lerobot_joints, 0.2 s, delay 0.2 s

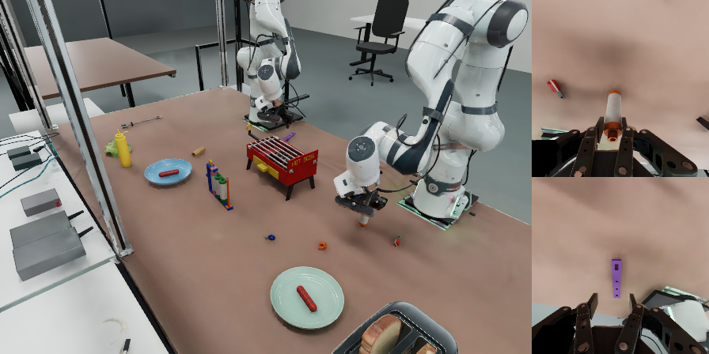R joints 28 -5 31 -152 23 122 21, 94 -233 109, -46 -19 -87, 38 -92 0, 53. L joints -16 1 5 -150 -17 122 -14, 286 417 91, -48 -14 -87, 28 -96 0, 28. Camera 1126 908 806, -53 -65 -55, -78 63 0
{"right_j1.pos": 28.4, "right_j2.pos": -4.9, "right_j3.pos": 31.3, "right_j4.pos": -151.9, "right_j5.pos": 22.6, "right_j6.pos": 122.0, "right_j7.pos": 20.7, "right_grip.pos": 63, "left_j1.pos": -16.0, "left_j2.pos": 0.8, "left_j3.pos": 5.0, "left_j4.pos": -149.5, "left_j5.pos": -17.2, "left_j6.pos": 122.0, "left_j7.pos": -14.2, "left_grip.pos": 34}

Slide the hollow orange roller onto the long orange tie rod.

{"right_j1.pos": 28.4, "right_j2.pos": -4.9, "right_j3.pos": 31.3, "right_j4.pos": -151.9, "right_j5.pos": 22.6, "right_j6.pos": 122.0, "right_j7.pos": 20.7, "right_grip.pos": 62, "left_j1.pos": -15.8, "left_j2.pos": -1.8, "left_j3.pos": 5.0, "left_j4.pos": -148.5, "left_j5.pos": -16.3, "left_j6.pos": 118.8, "left_j7.pos": -15.7, "left_grip.pos": 0}
